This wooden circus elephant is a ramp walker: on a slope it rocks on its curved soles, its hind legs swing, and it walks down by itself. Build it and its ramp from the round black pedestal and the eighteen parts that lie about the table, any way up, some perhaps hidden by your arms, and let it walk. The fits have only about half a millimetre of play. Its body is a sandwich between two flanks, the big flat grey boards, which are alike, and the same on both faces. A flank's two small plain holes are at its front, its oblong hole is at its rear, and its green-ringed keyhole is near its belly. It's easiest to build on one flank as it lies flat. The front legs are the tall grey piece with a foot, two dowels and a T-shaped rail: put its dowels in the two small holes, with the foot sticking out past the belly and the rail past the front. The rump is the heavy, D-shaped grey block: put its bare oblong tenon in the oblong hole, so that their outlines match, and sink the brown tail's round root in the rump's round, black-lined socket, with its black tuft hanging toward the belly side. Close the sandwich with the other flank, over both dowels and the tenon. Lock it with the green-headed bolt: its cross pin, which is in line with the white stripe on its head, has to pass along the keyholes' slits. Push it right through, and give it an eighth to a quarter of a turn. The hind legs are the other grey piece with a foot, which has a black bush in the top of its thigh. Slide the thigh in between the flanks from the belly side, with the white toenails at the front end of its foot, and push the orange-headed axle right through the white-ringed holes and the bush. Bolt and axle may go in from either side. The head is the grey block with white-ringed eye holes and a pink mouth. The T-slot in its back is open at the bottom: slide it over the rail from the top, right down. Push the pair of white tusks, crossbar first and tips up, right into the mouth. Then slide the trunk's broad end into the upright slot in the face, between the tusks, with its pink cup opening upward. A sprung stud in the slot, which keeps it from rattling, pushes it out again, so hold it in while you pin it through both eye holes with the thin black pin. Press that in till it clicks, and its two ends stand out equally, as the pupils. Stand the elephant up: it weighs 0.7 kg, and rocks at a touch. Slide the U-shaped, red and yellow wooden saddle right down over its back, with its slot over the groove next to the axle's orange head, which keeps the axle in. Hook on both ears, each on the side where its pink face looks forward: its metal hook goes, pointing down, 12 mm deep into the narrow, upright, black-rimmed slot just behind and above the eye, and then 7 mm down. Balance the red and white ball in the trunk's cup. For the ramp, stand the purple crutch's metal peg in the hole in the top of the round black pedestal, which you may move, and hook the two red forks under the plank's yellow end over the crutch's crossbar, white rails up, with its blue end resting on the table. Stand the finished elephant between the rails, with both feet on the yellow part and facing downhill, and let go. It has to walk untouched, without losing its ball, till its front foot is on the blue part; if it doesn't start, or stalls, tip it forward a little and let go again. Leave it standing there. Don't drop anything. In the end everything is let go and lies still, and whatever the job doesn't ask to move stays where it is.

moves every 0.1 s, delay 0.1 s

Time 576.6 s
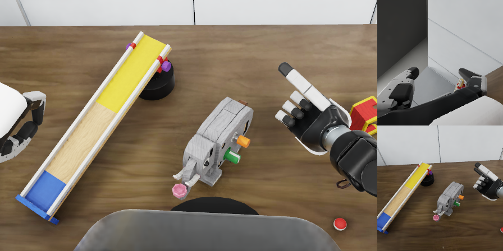C558 R529667382441457568517576562072e600662300 L433652347525587543545450574000e382670272

R507474506518499495500e499512491
R507474505518500494500e498515489
R506475502518500495500
R502476499518498494500
R500476497518498493500e498510493
